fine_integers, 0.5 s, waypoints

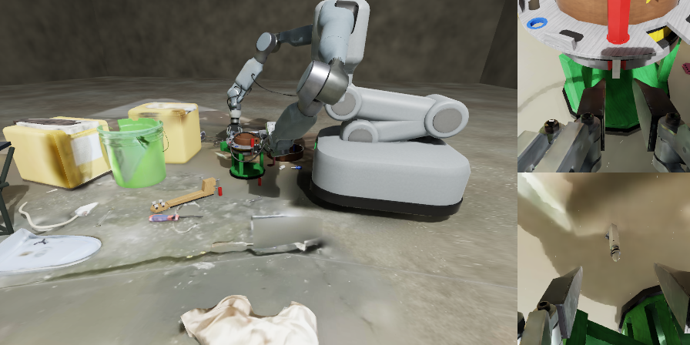R 537 -256 104, -3 26 -96, -99 -13 0, 57. L 325 58 176, 51 -74 -43, -83 -56 -3, 20. Camera 43 1275 603, 20 -89 -40, -98 -22 0
53678,-25648,10401,-22169,19460,2944,5745,32521,5823,17579,20348,-11112,13003,2031

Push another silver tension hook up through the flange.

53596,-24618,5616,-22315,19364,3013,3164,32517,5796,17571,20346,-11115,13001,2180
